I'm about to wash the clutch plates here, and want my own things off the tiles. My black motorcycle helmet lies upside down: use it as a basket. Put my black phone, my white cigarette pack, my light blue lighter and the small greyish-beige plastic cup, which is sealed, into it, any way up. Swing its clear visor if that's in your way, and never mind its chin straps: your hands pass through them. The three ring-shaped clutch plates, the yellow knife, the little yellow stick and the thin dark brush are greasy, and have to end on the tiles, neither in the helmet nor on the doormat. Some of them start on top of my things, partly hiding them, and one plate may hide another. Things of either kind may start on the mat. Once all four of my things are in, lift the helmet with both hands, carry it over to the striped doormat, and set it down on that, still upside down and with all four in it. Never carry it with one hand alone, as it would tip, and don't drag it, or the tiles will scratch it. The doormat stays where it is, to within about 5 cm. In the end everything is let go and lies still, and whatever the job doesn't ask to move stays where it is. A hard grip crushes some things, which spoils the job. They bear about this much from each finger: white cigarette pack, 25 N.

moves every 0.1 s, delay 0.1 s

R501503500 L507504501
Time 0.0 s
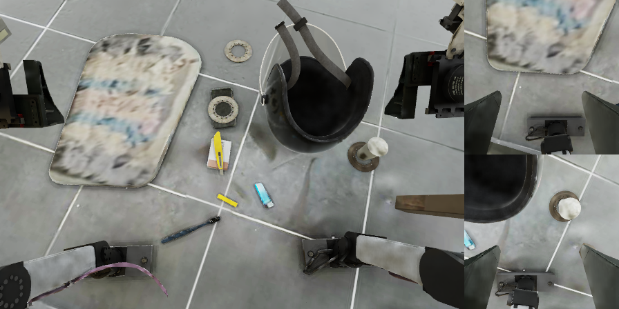C572 R584602308500586551600498505087 L410603304498586550600501502087

R503507500501501500500 L513508501499500500500
R505512499502501500500 L524513502498499500488
R507512497504502500500 L533514502499498500488
R508510495505502500500 L534514501500497500492
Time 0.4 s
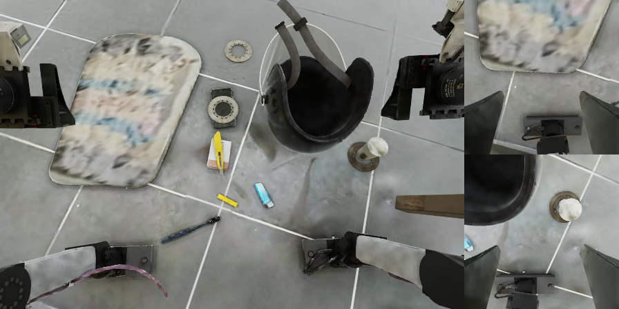C572 R585607308500586551600498503087 L416609305500589546600501500076

R508513495506502500500 L534514500500495500481
R509517496506502500500 L534514500500494500482
R509521495505502501500 L535515500499494500490
R507514496504501501500 L523509500500495500500
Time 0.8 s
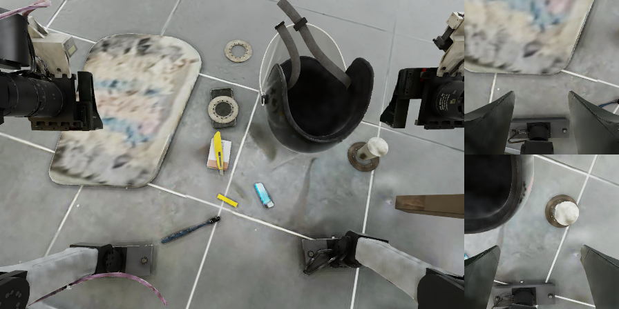C572 R589613307503583556600497499087 L429616306500590543600500500058

R506515496504500501500 L523510501500495500492
R508517498506501500500 L528514503500495500492
R509521496506501500500 L536520504498496500495
R506515496504500500500 L525516504498495501500
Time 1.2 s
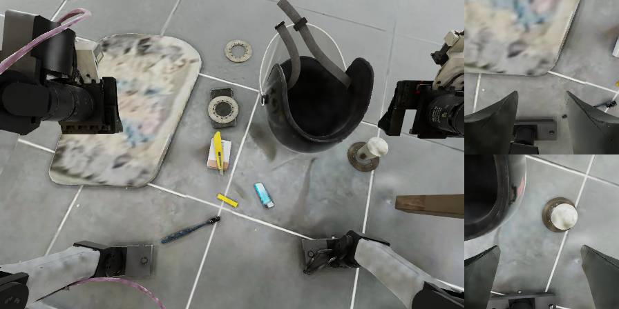C572 R592620307504580560600498496087 L439620306500591542600500501050

R506515497504500500495 L524517504498495501500
R508517499506501500495 L528517505499495501500
R510522497506502500500 L535521505498496500500
R506515496504501501500 L526517503498496501500
